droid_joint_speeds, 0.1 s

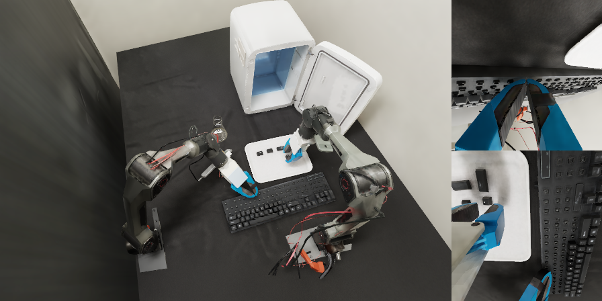R joints -6 96 -72 0 67 -130, 331 -235 45, 3 -1 -100, -99 -15 -2, 28. L joints 35 114 -70 -51 61 93, 173 -76 31, -40 -56 -73, 64 -74 22, 0. Camera -135 26 955, 48 0 -88, -2 -100 -2

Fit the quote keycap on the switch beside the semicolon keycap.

[0.00, -0.03, 0.03, 0.00, -0.01, 0.00, 0.79, 0.00, 0.04, -0.05, 0.02, 0.04, -0.05, 1.00]
